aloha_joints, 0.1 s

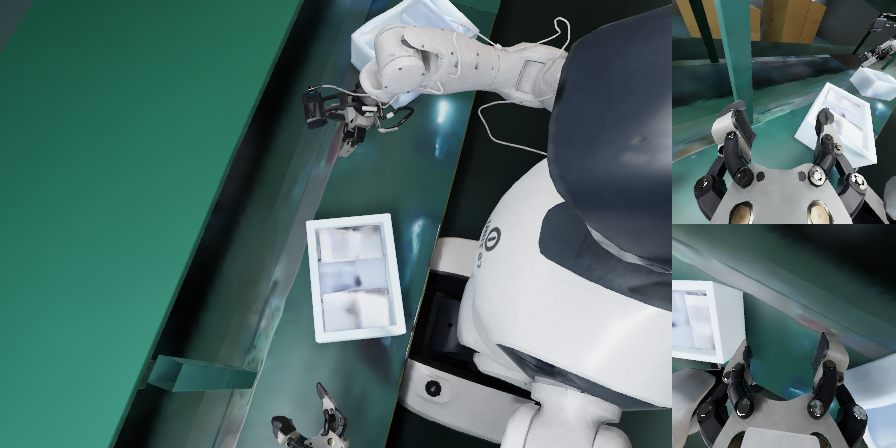R joints -66 -46 76 -116 -36 6 87, 417 -229 185, 36 30 -88, 45 -88 -11, 87. L joints 118 -76 -119 -111 45 -57 -16, 325 304 205, 79 -60 -12, -56 -79 25, 86. Camera 285 204 1091, 8 -26 -96, -95 -30 0
[2.062, -1.320, -2.077, -1.933, 0.787, -0.988, -0.286, 0.72, -1.154, -0.809, 1.332, -2.026, -0.636, 0.097, 1.524, 0.72]

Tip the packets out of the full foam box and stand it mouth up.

[2.116, -1.087, -1.907, -1.797, 0.779, -1.001, -0.010, 0.61, -0.933, -0.673, 1.097, -1.917, -0.431, 0.110, 1.530, 0.61]
